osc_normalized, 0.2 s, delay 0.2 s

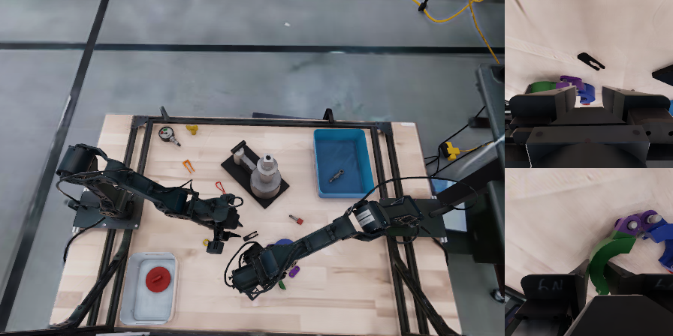R -192 -30 22, 0 0 -100, 68 -73 0, 19. L -67 70 62, -12 -68 -72, 99 -17 -1, 28. Camera -297 23 1031, 42 1 -91, 3 -100 1

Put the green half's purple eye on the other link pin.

[0.000, -0.001, -0.024, 0.000, 0.000, 0.000, 1.00, 0.000, 0.000, 0.000, 0.000, 0.000, 0.000, 0.32]
